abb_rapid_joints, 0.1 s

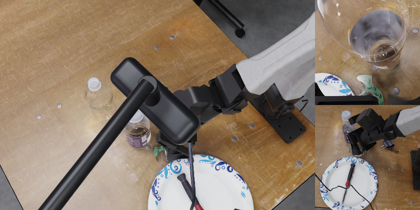R joints -17 76 30 -3 -1 28, 294 -68 33, 63 -19 -75, -59 -75 -31, 68. Camera 456 94 821, -23 -33 -92, -81 58 0
MoveAbsJ [-17.3,75.8,30.5,-3.4,-0.8,27.6], vmax, fine, tool0;
g_MoveTo 68.3;

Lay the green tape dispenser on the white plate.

MoveAbsJ [-17.2,76.1,30.3,-3.2,-0.4,28.1], vmax, fine, tool0;
